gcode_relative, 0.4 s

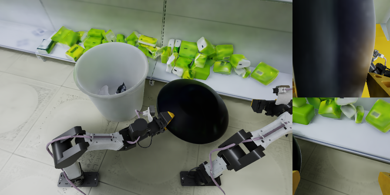R 275 -591 309, 84 0 -54, 0 -100 -1, 94. L 229 -155 236, 50 -87 -5, -2 -7 100, 52. Camera -160 -41 981, 57 0 -82, -1 -100 -1

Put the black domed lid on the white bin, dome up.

T2 G91 G1 X2.8 Y0.9 Z17.8 A-0.1 B0.0 C-0.2 S13.1
